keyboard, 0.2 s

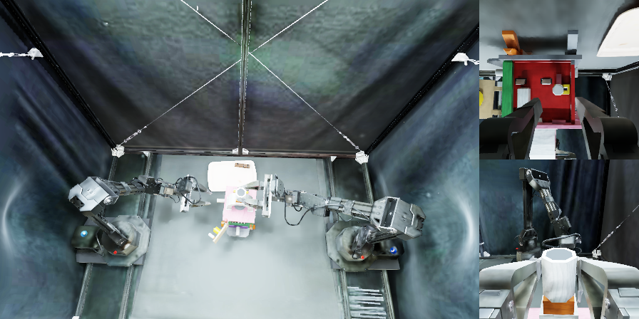R 22 966 339, -100 0 9, 9 0 100, 36. L -106 1143 381, 93 35 -8, 9 0 100, 36. Camera 1254, 2 90 44, 100 -2 0

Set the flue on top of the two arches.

R> x36 L> x1
